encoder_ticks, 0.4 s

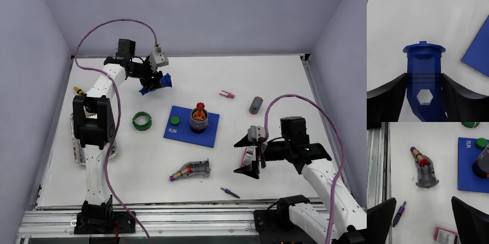R joints 8 51 36 -38 -65 -52, 169 -138 166, 11 93 -35, 99 -12 0, 85. L joints -8 130 113 -36 44 52, 533 134 113, 31 -75 -58, -94 -32 -10, 51. Camera -155 47 969, 50 -1 -87, -1 -100 1
2139,2630,2453,1612,1311,1452,85,1956,3528,3328,1635,2550,2638,51

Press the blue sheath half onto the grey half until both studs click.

2139,2630,2453,1612,1311,1452,86,1911,3331,3081,1756,2542,2571,10
